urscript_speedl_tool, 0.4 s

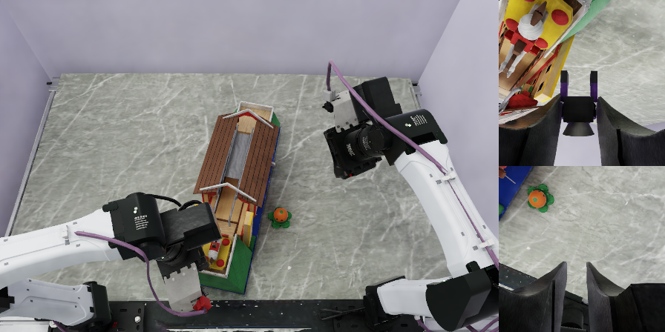R 213 732 446, -22 89 41, 89 2 45, 19. L -114 785 308, 13 97 21, -90 20 -39, 32. Camera 974, 3 85 52, 100 -3 0

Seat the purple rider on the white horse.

speedl(in_tool([0.000, 0.000, 0.000, 0.00, 0.00, 0.00]), a=5) # right
rq_move(197) # right
speedl(in_tool([0.022, -0.061, -0.012, 0.01, -0.22, 0.69]), a=5) # left
rq_move(255) # left
